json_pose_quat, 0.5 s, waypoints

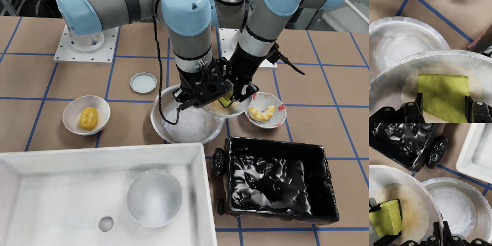R 495 96 270, -10 19 -98, 41 -89 -21, 7. L 456 173 242, 12 -21 -97, 78 62 -3, 47. Camera 870 18 798, -50 6 -86, 1 100 6
{"right": {"position": [0.495, 0.096, 0.270], "rotation": [0.104, -0.971, -0.213, 0.028], "gripper": 0.007}, "left": {"position": [0.456, 0.173, 0.242], "rotation": [0.102, 0.431, 0.894, -0.067], "gripper": 0.047}}

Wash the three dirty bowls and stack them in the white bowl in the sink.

{"right": {"rotation": [0.103, -0.971, -0.213, 0.028], "gripper": 0.000}, "left": {"position": [0.432, 0.187, 0.262], "rotation": [0.023, 0.433, 0.901, -0.031], "gripper": 0.007}}
